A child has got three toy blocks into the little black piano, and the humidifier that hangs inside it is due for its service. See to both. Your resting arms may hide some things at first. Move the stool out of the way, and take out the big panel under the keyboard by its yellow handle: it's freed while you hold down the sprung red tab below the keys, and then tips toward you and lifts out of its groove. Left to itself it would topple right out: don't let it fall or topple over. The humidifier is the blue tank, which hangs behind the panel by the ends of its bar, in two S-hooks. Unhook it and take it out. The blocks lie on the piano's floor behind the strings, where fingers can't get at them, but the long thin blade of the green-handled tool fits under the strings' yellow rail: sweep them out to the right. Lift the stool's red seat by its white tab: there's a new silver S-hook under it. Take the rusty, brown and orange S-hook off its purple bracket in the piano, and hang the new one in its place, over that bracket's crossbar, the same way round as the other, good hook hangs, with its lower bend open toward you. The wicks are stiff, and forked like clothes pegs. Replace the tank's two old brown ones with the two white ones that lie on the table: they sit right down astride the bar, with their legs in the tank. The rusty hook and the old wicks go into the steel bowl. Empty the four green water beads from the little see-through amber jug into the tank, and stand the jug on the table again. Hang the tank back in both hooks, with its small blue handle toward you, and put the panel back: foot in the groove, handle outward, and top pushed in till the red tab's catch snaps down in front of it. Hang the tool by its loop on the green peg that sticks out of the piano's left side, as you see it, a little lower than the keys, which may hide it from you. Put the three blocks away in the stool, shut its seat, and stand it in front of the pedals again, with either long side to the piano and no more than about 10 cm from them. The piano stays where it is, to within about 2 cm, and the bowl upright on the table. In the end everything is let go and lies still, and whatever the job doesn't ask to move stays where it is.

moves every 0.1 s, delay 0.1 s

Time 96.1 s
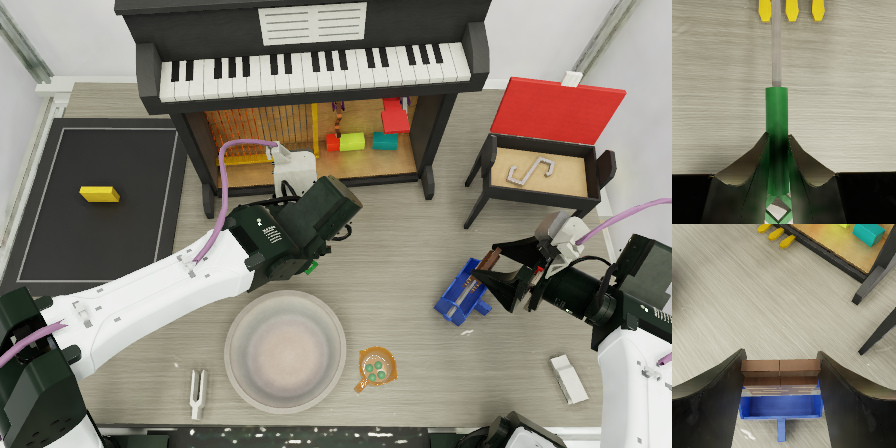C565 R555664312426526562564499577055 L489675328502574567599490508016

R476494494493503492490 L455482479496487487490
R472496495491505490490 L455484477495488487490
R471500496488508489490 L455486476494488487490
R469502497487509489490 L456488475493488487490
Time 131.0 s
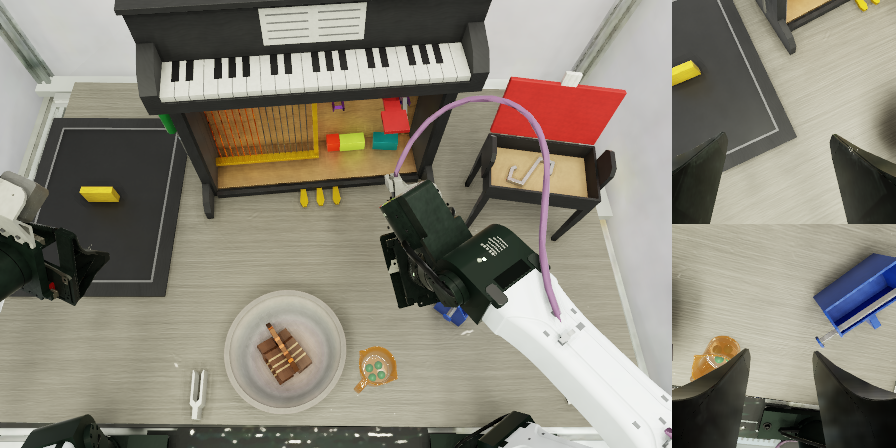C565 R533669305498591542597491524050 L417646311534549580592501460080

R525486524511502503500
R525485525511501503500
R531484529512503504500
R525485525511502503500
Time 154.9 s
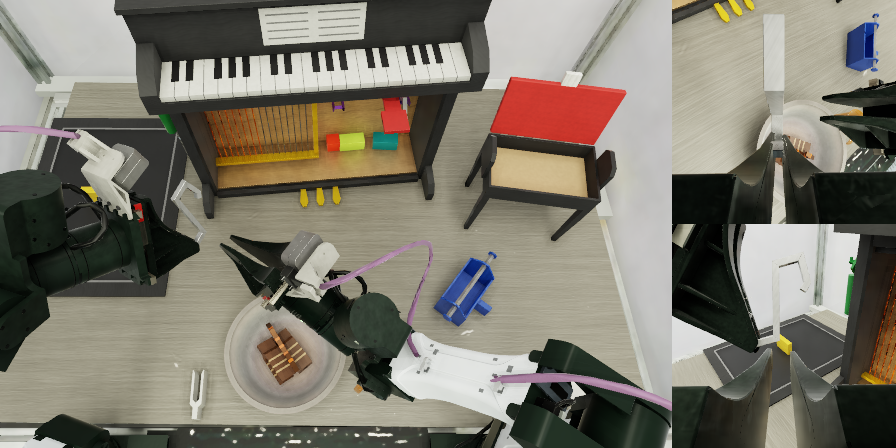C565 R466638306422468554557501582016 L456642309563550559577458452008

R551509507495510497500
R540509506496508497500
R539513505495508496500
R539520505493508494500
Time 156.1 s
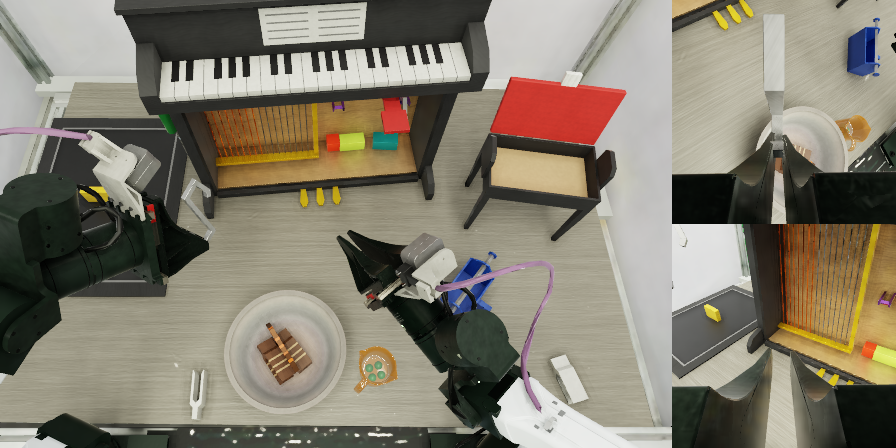C565 R504642312438479575577502564016 L459643310562548562578461452008

R540536501488505492500 L516516526508488503493
R532529500490504494500 L512511523507489503493
R530528498490503494500 L511510527509487503493
R530533497488503493500 L512508531510485503493
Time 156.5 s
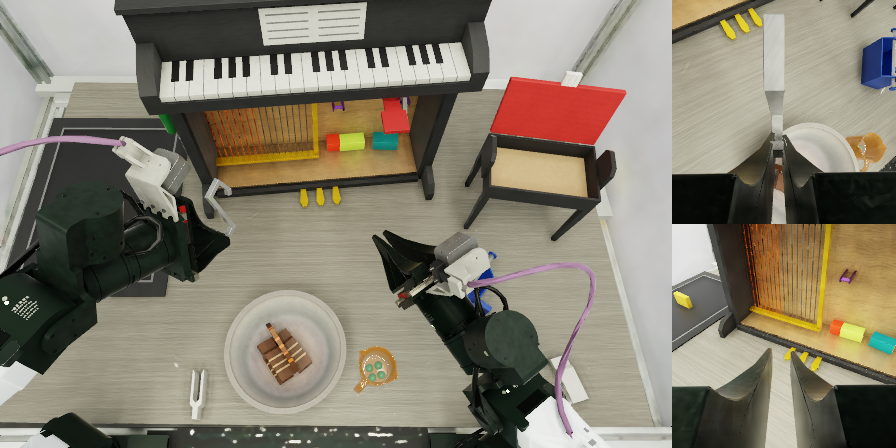C565 R516646313443485581582501557016 L465648314557548567582466454008

R539536500487505492500 L516512533511484503493
R531531498489503494500 L512511527509486502493
R529532497489502494500 L510509529510485502493
R529535497488501494500 L511506530512484502493
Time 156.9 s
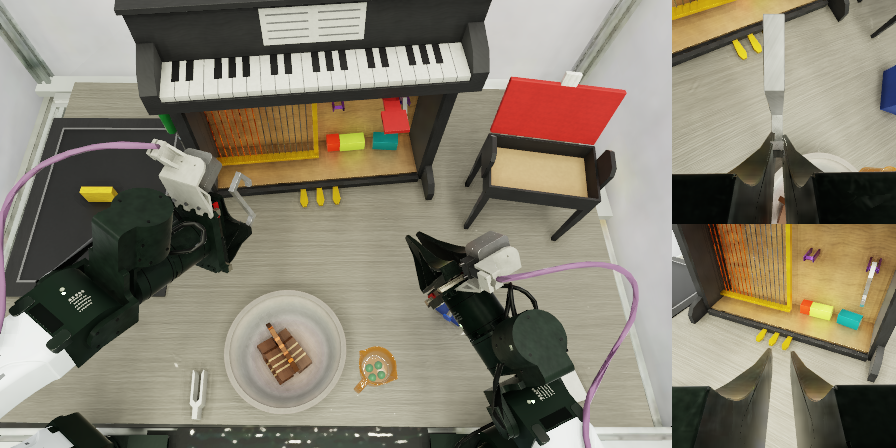C565 R528649315450492586587500550016 L471653320549545575587473460008

R537536498488504493500 L516507533513484502493
R528529497490502495500 L513508526510487502493
R525529495490500494500 L510508527510486502493
R527530496490500494500 L509506528512484502493
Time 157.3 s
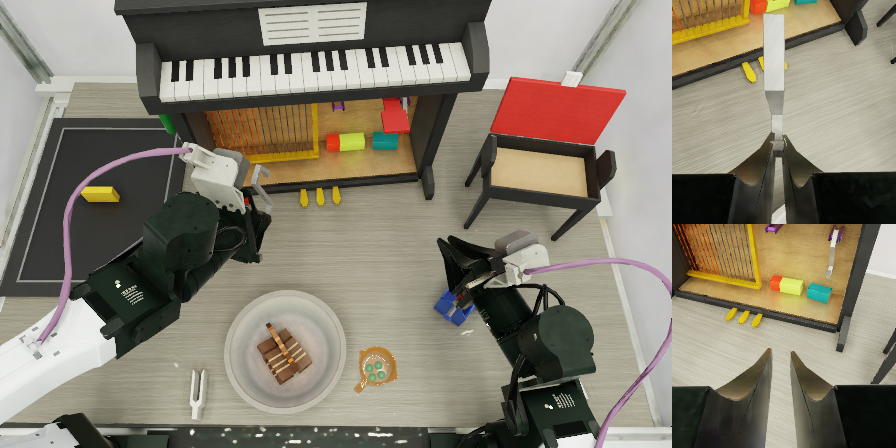C565 R540654316457500590590500543016 L477657327540541582592479466008

R536529498491503493500 L514507531513483502493
R527523497493502495500 L512506525511486502493
R509517495495497497500 L513503528512485502493
R496512494497494498500 L515496533515483501493
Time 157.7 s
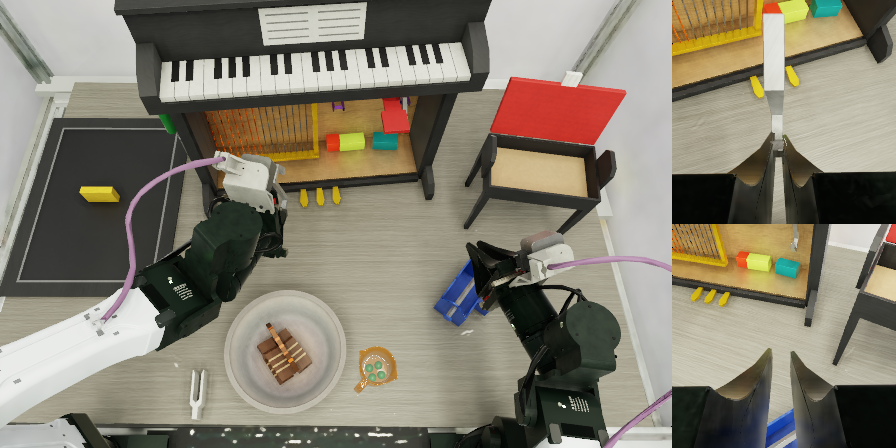C565 R552659317465507593594498535016 L482664333529537588596486475008

R494509495497495499500 L518494534516484501493
R496509496497497499500 L521497535517483503493
R497508497497498499500 L520496536517482503493
R498507498 L518491534517483502493
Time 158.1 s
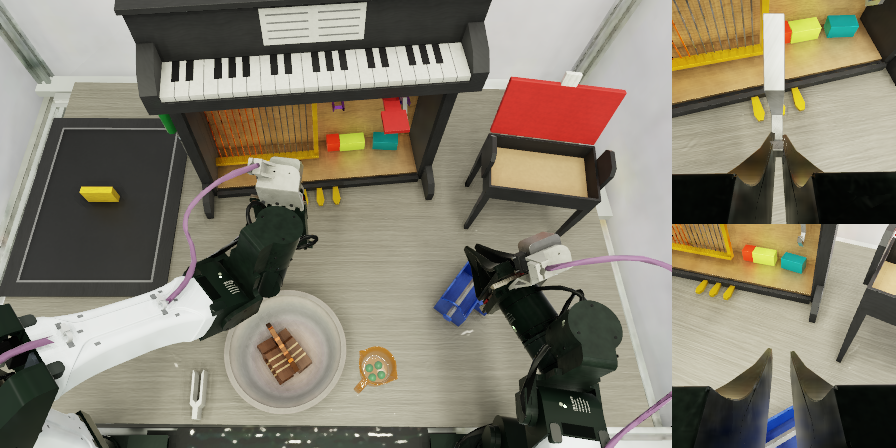C565 R551660316462509592592498539016 L489670341517529594598492484008

R498505498 L519493534517483502493
R498504499 L517496534516482503493
R499503499 L516495532515483503493
R500502500 L513498534513484503493
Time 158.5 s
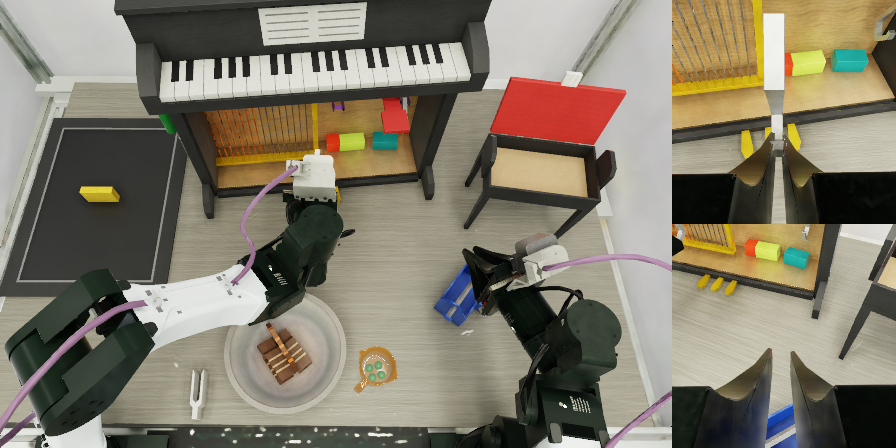C565 R550661315461510591592498540016 L497674351505517598600497496008

L507497532511486503493
L505494532510487502493
L502494524508490502493
L497494522505492502493
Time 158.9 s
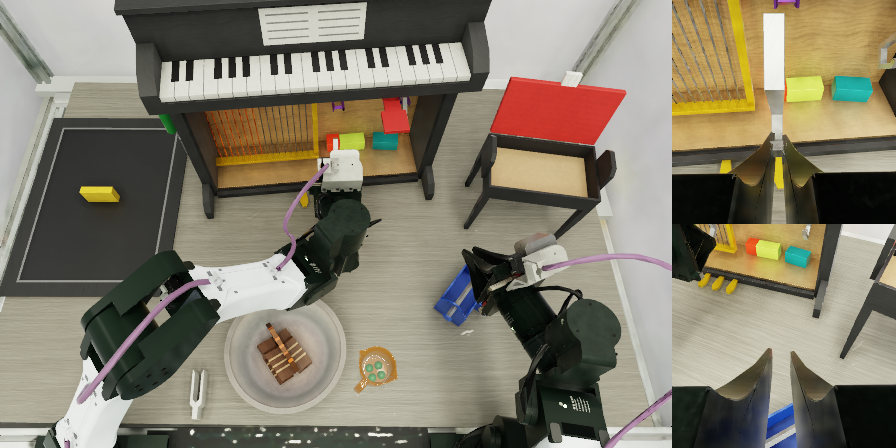C565 R550662315460511591592498540016 L503677359495508600600499505008

L492494521504494502493
L491494522503495501493
L491496520502495501493
L494498517501497502493
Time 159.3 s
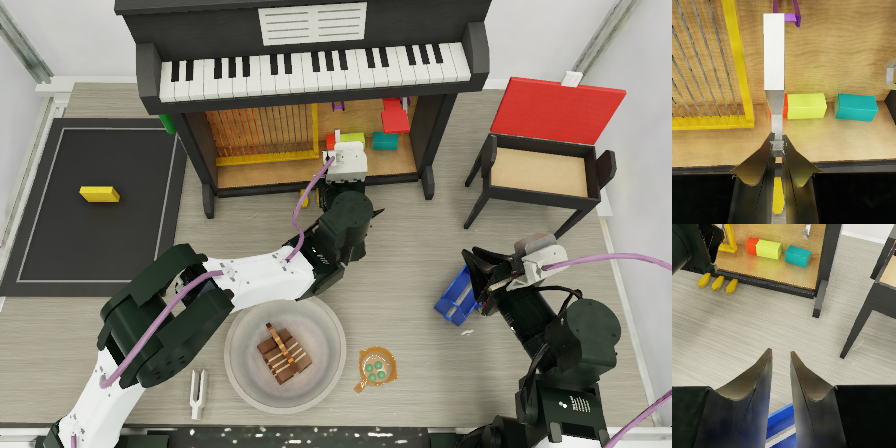C565 R550662315460511591592498540016 L503676364491504600600499509008

L497499514501498502493
L497499514
L497500514
L497499514
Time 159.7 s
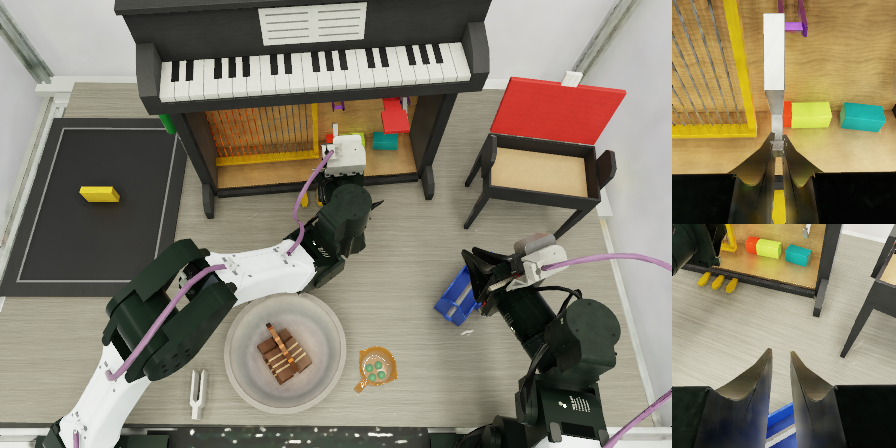C565 R550662315460511591592498540016 L502676367489503599599499511008

L498499511
L499498508
L500499506
L500499505
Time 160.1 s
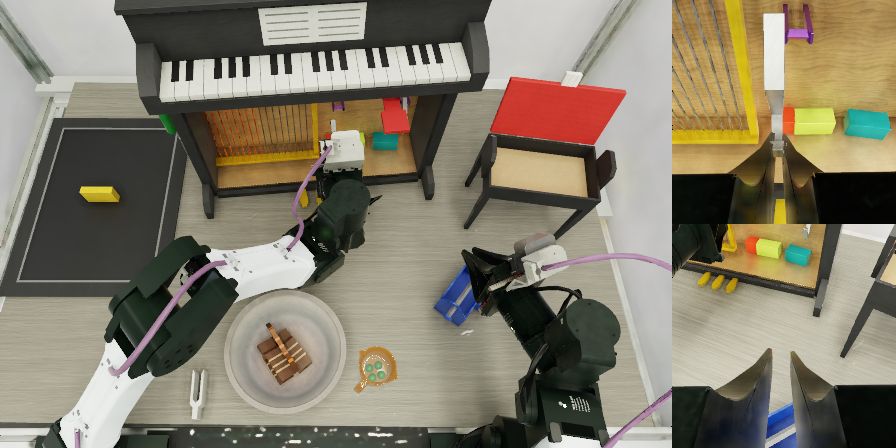C565 R550662315460511591592498540016 L501676369488503599599499512008

L500499505
L500500505
L499500504
L498501503
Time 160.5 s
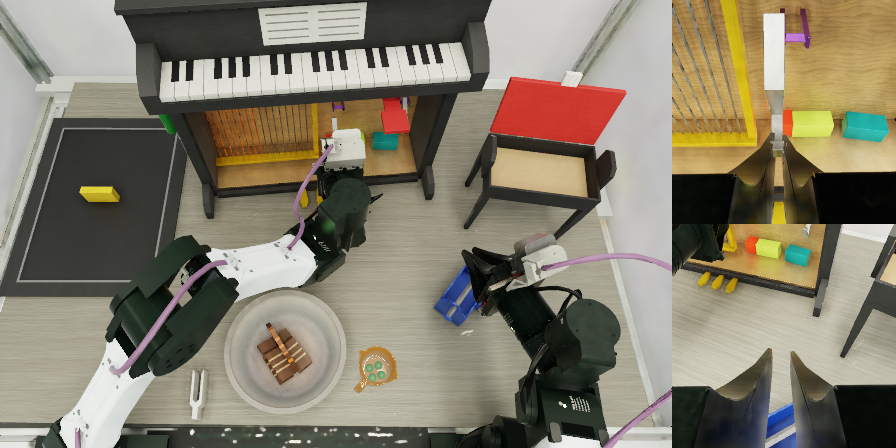C565 R550662315460511591592498540016 L502676370489502599599499512008

L498502501
L499502500
hold
hold
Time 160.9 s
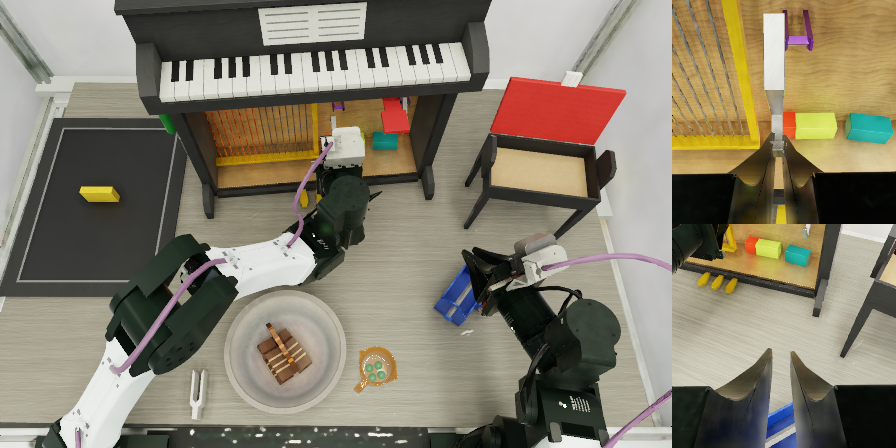C565 R550662315460511591592498540016 L501676370488502599599500512008

hold
hold
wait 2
L503500505
L505500511
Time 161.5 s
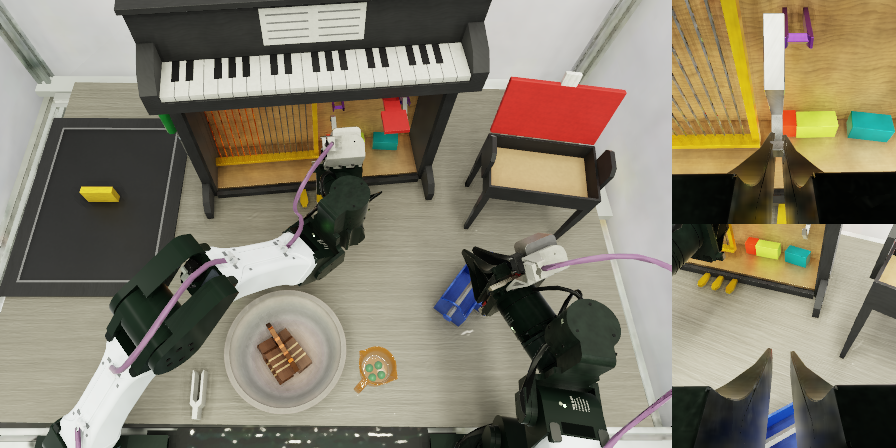C565 R550662315460511591592498540016 L501676370488503599599501512008

L507501516
L506503517
L503505517
L503505516
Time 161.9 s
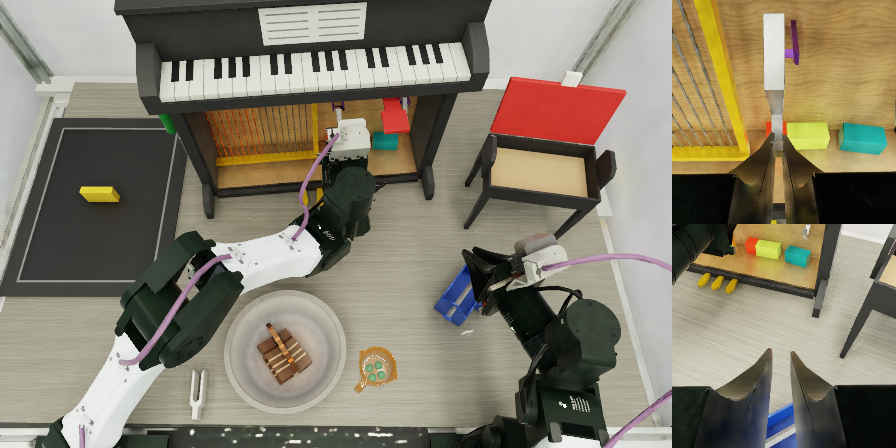C565 R550662315460511591592498540016 L503676375488502599599500512008

L501503514
L500502512
L499502507
L499501507
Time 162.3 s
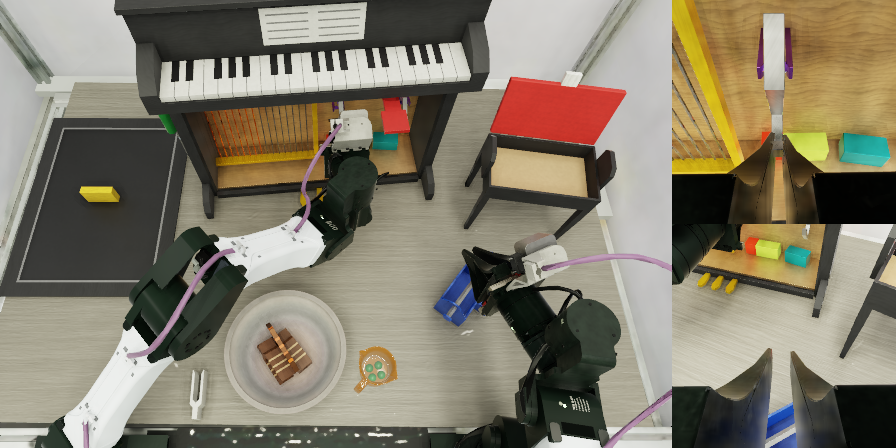C565 R550662315460511591592498540016 L504676379488502599599500512008

L499501508
L499501507
L498501508
L497502509
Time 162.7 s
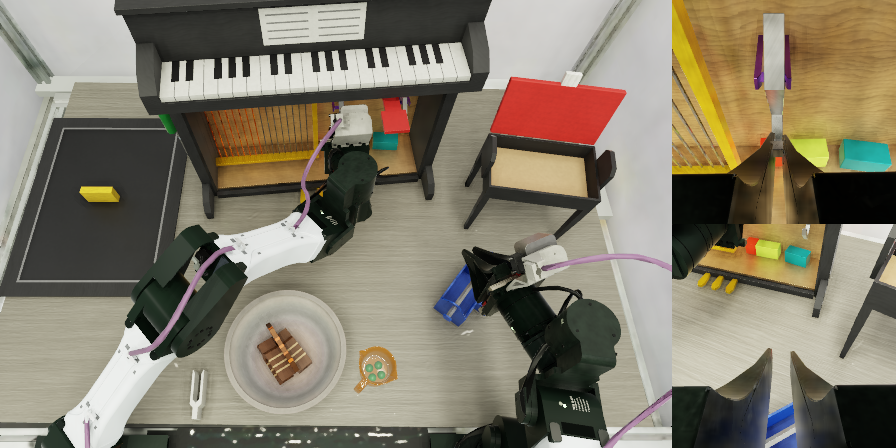C565 R550662315460511591592498540016 L504676381488503599599500512008

L499501508
L499501505
L499502502
hold
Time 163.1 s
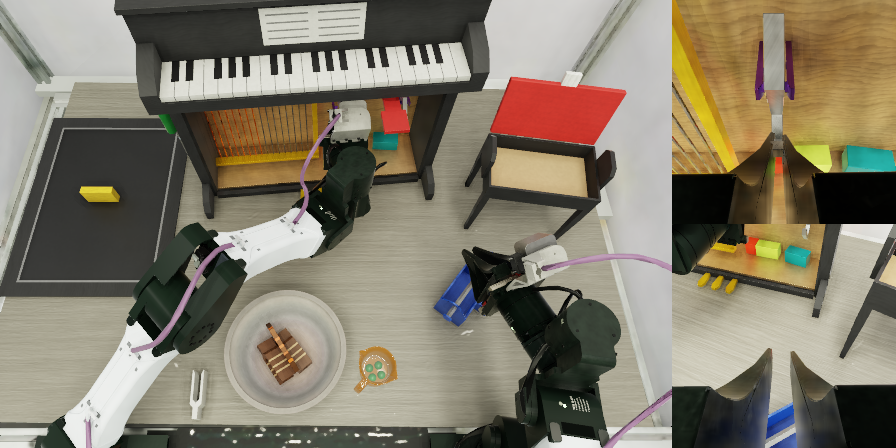C565 R550662315460511591592498540016 L504676383488503599599501512008

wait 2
L499503501
L499506501
L499508502
L499510502
L499509503
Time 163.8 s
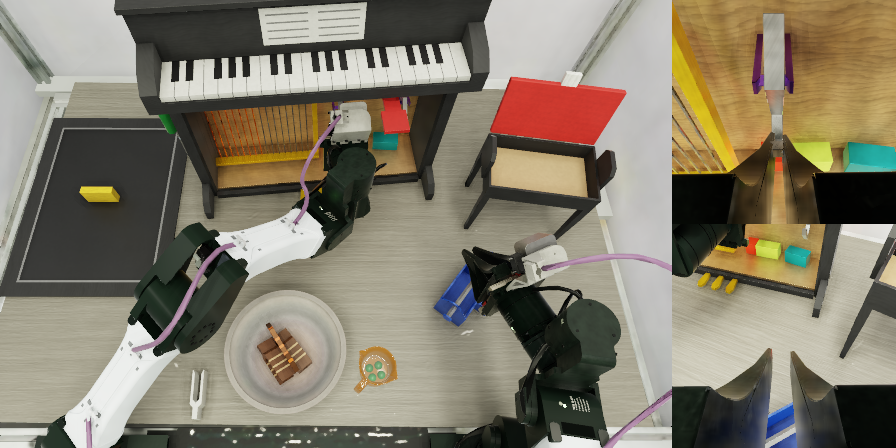C565 R550662315460511591592498540016 L504678383489504599599502511008

L499506504
L499503504502499498493
L499501505503499497493
L500500504503499497493
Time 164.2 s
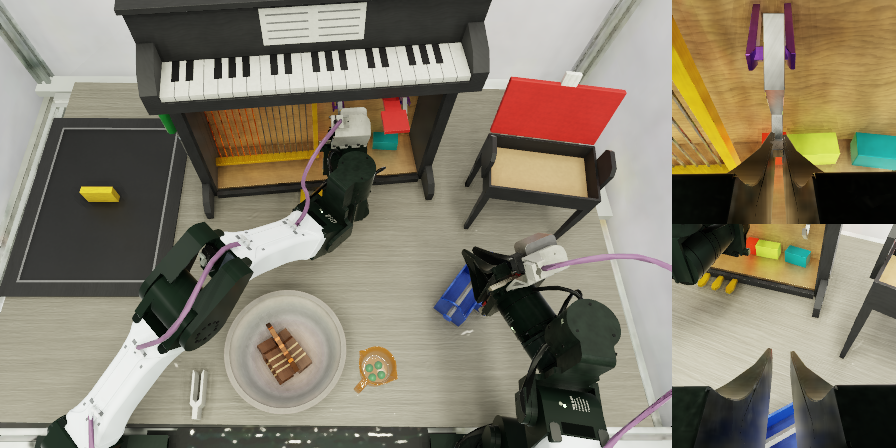C565 R550662315460511591592498540016 L503683384488505599599503511008

L500500503503499497493
L500500503503499497493
L500501502503499497493
L500501501503499498493
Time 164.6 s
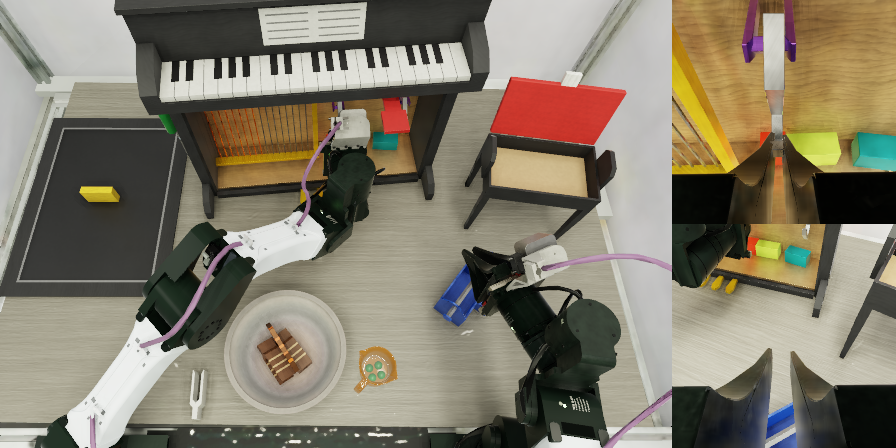C565 R550662315460511591592498540016 L503684384488504599599503512008

hold
hold
hold
hold
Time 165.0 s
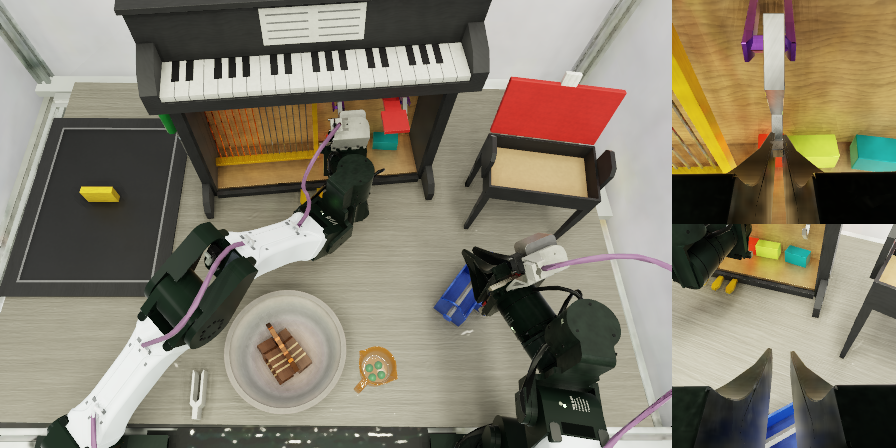C565 R550662315460511591592498540016 L504684385488503599599501512008

hold
hold
hold
hold
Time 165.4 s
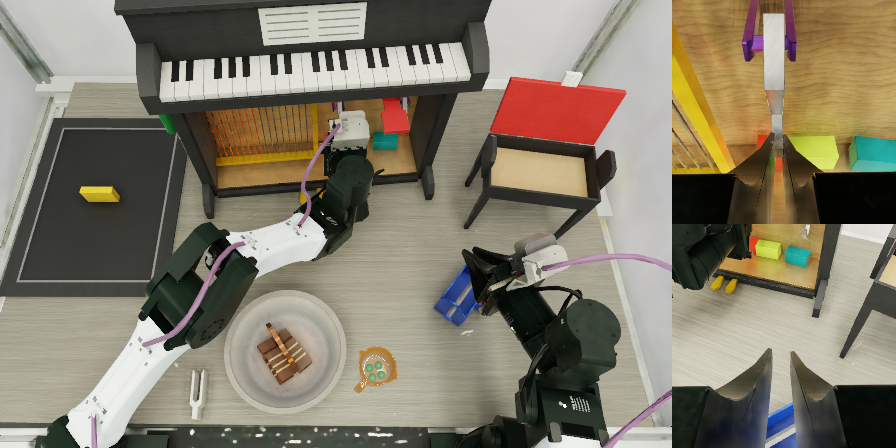C565 R550662315460511591592498540016 L504684385488502599599501512008

hold
L499501500499500500519
L499501500499500500519
L499501499499500500517
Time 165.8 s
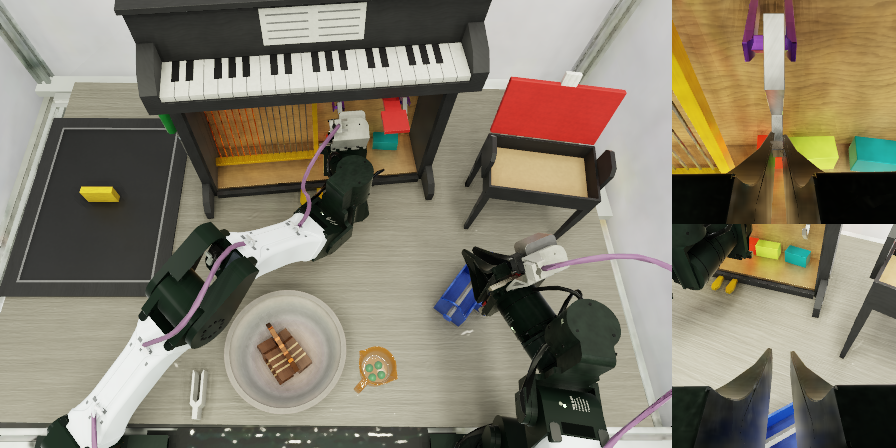C565 R550662315460511591592498540016 L504684385488502599599500512016

hold
hold
hold
hold
L501500489
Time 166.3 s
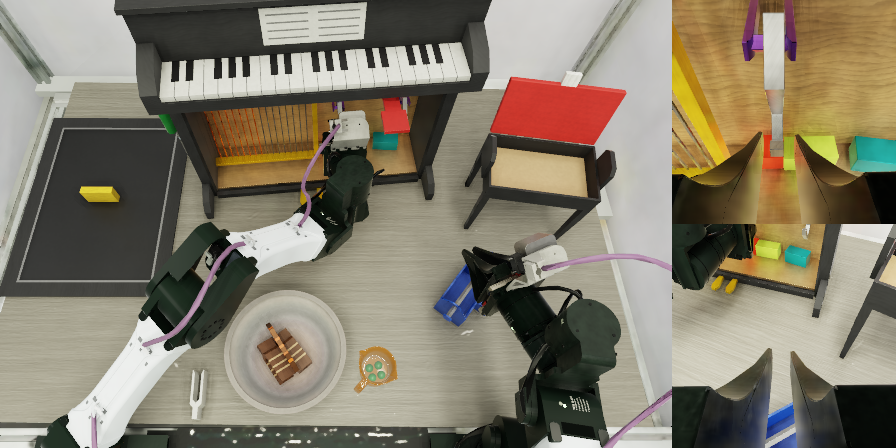C565 R550662315460511591592498540016 L504684385488502599599501512026

L502500478
R493504508501501501540 L501497465
R487507516501502501540 L500483458502500497500
R479512526501504501540 L496460461504502493500
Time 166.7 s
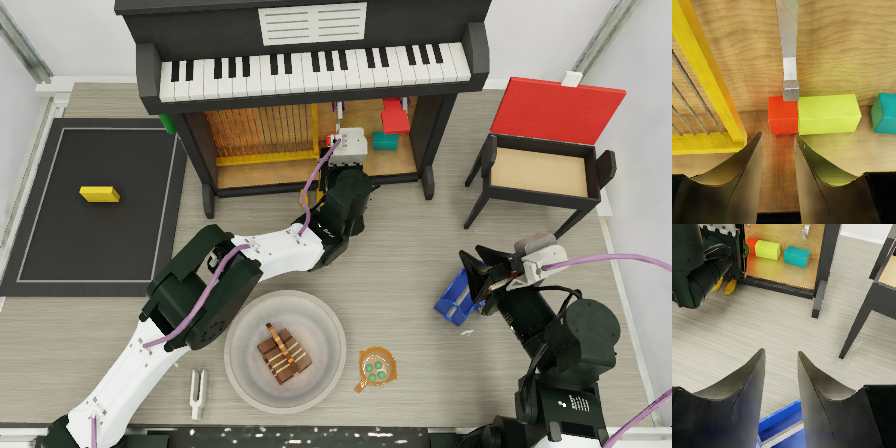C565 R550663316460511591592498540041 L501695379488509599599509511026

R476511532502507501533 L488444468505503490500
R480505536504510501528 L480442477505502490500
R483499539507512502515 L473447481504503491500
R484494541509513503500 L471457481501505492500
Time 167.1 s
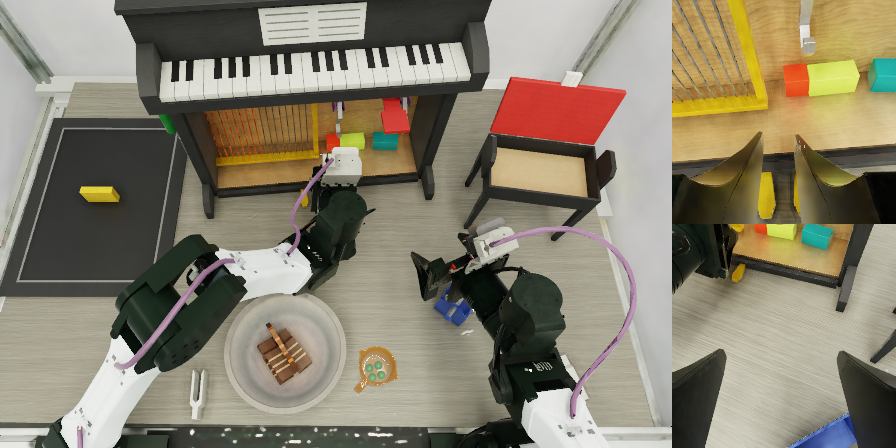C565 R540674323460520589591499541086 L498688367491511599599509508026

R481487543511513504500 L468465479499507494500
R485478536512510504500 L477469485500506494500
R484472539514510505500 L479469484499507495500
R482474541514510506500 L478472482498508496500
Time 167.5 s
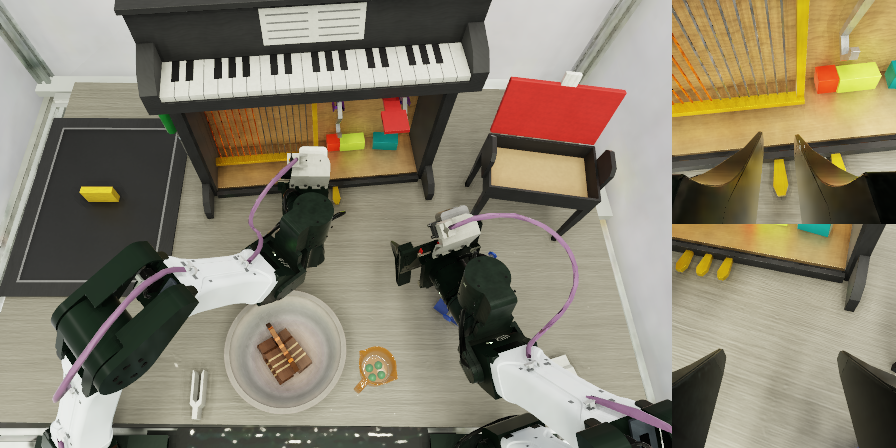C565 R534682332468523592594497534087 L488680361495513599600506505026

R475483544511510505500 L471476476496508498500
R478486534509507505500 L476477482497506498500
R480484534509508505500 L478475482498507497500
R479483536509508506500 L477478480497508498500
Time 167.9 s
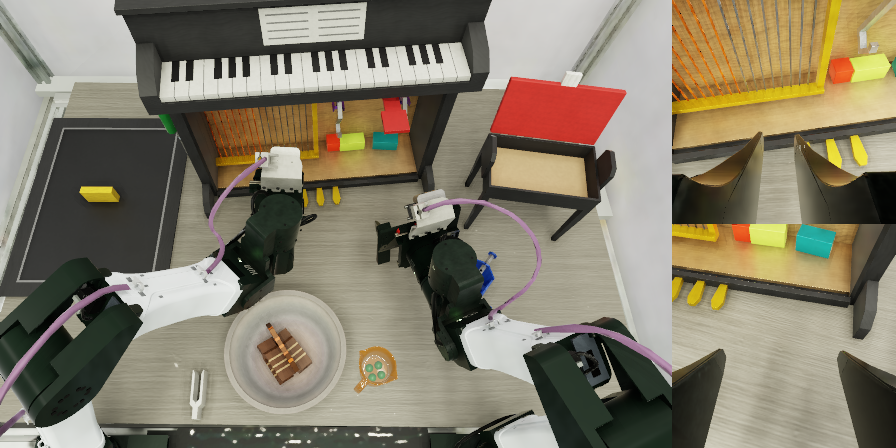C565 R529684341473520594596495528087 L479675355500517599600506499026

R473490542508509506500 L469483474494509500500
R476491532506506505500 L476482481496507499500
R478493530506507505500 L477480481497507498500
R478492532506508505500 L477484478496508499500
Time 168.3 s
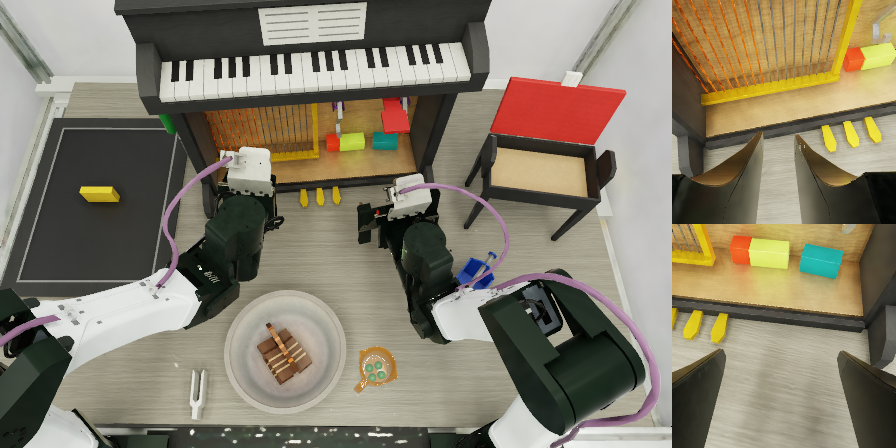C565 R522686351479517596597495523087 L470669349505521598600505494026

R471495539506508505500 L470489472493509501500
R475496530505506504500 L476488478495507500500
R479497528504506504500 L477484479496507500500
R481496529504506504500 L477489476494509501500
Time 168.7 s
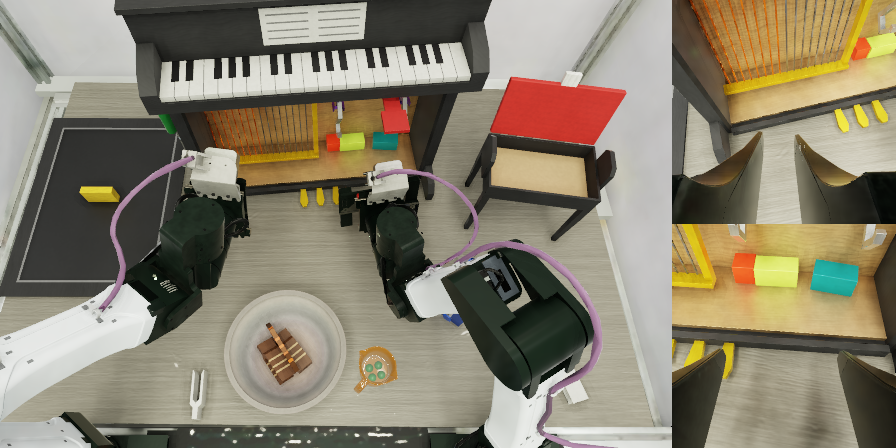C565 R516689360484515597598495517087 L461664343510524597599504489026

R477497536504506504500 L469494471492509503500
R480497527503504504500 L476493477494508502500
R484499524502503503500 L477491476494509502500
R487499524501503502500 L478496475493510503500
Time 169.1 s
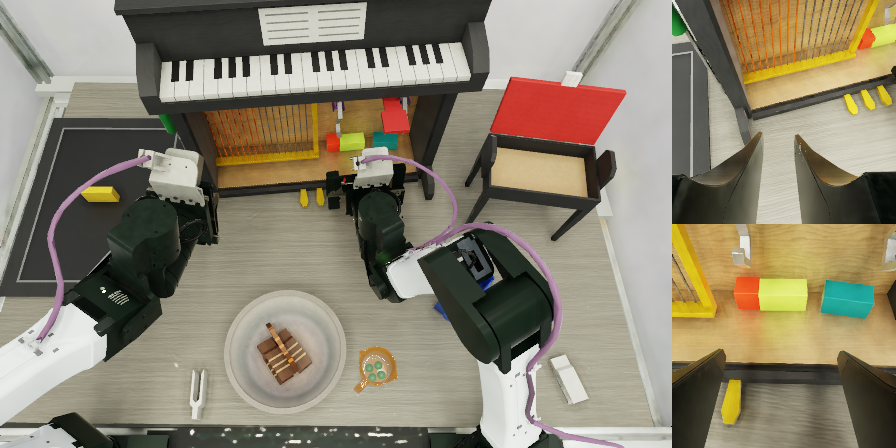C565 R512691369488512599599496513087 L452659337514528595599502485026

R486499530501503502500 L470497471491510504500
R488500524 L478496475494509503500
R491501522 L479495474494510503500
R494502522 L479498473492511504500
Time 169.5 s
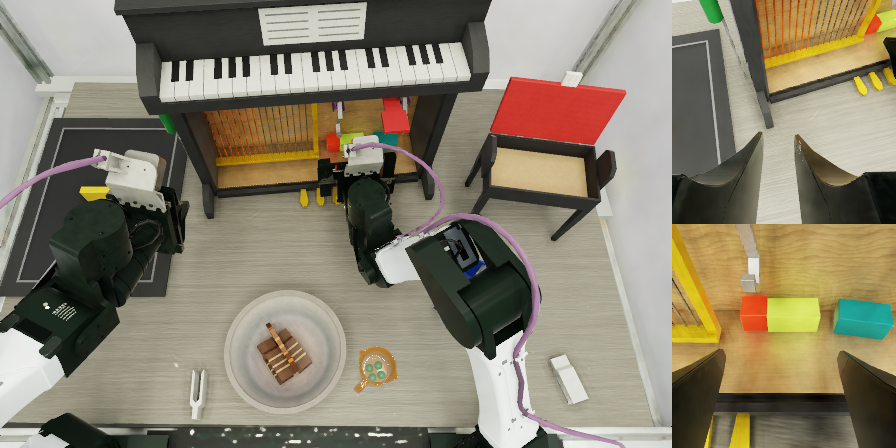C565 R508691376489510599599497511087 L443655331518533593598502481026

R494500527 L472496470491512504500
R497500522 L480492476494510503500
R497500522 L484486476495512502500
R495500523 L485482476496513502500
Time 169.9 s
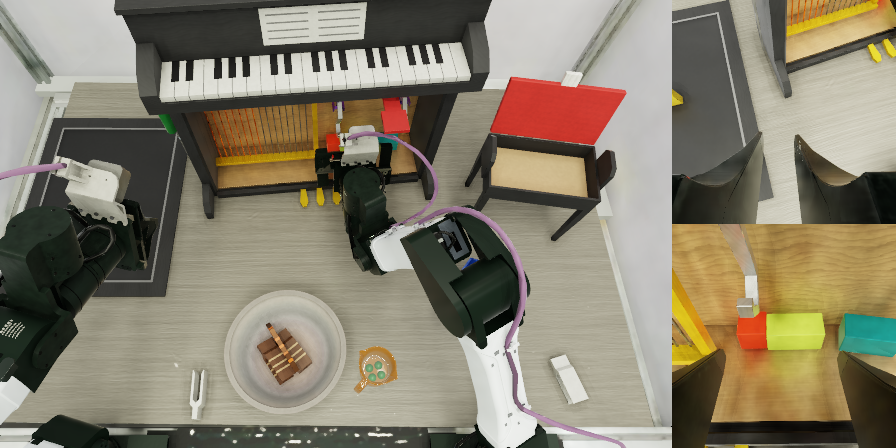C565 R507693382491511599599497510087 L433656324520541589597503477026

R493499527 L479479474496513501500
R494500522 L483480478498511501500
R496500514 L491482479498513501500
R496499507 L496486481498514501500
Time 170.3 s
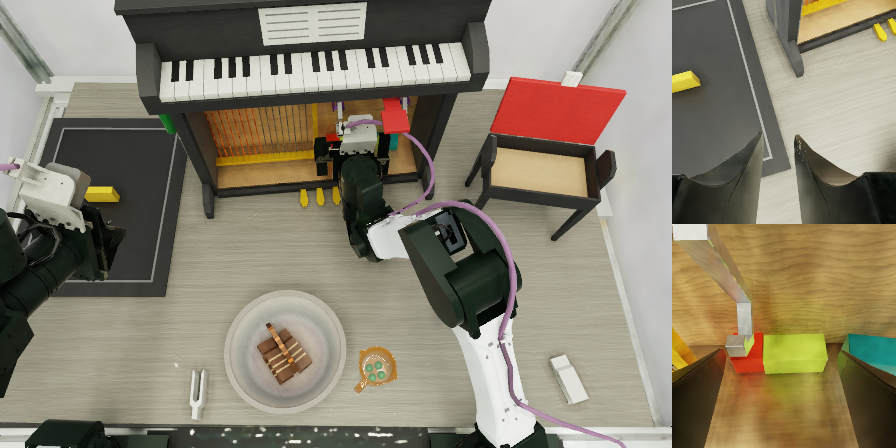C565 R507693388492510599600497509087 L424652318523546586596502473026

R495496505 L495487483498512501500
R495495505 L495485485500510501500
R494494505 L499485487501511501500
R495494505 L501486490502510500500
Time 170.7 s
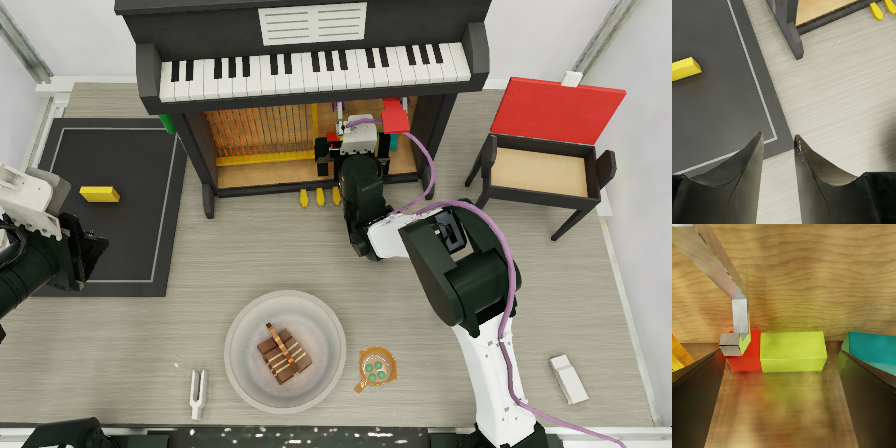C565 R507694388491512599600497509087 L419650314527550582595500468026

R495495504 L501486492502509500500
R497498502 L501486493502508500500
R498501501 L500486494502508501500
R499502500 L499486494502507501500
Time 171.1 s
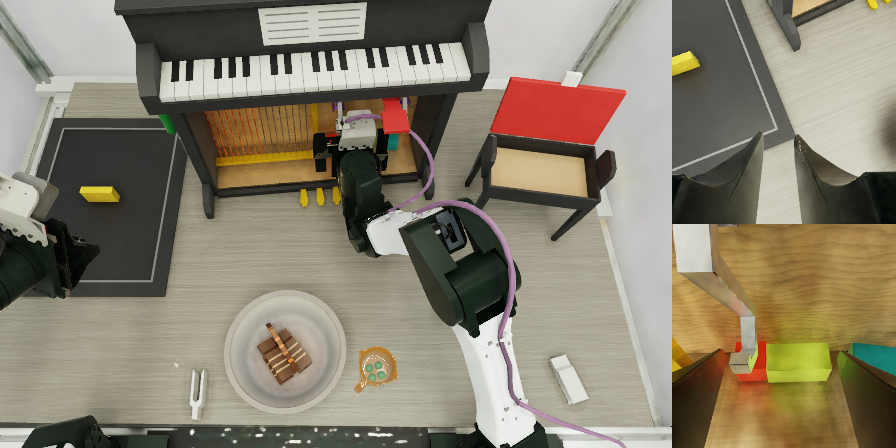C565 R506692389491511599600498510087 L417649311530551580594500465026

L502489496502507500500
L504490498502506500500
L506491500503506500500
L506490501503505500500
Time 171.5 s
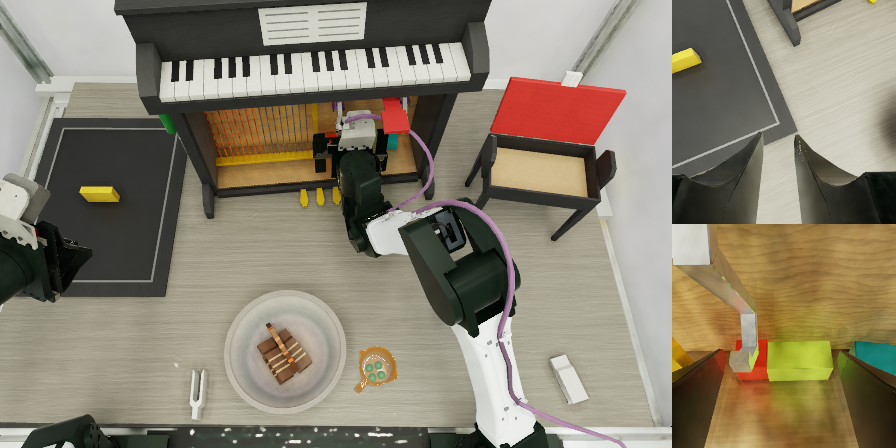C565 R506693389490511599599498510087 L416648310531552579593500463026

L505490501504505500500
L505489502504504500500
L504490502504504500500
L502493501503502500500
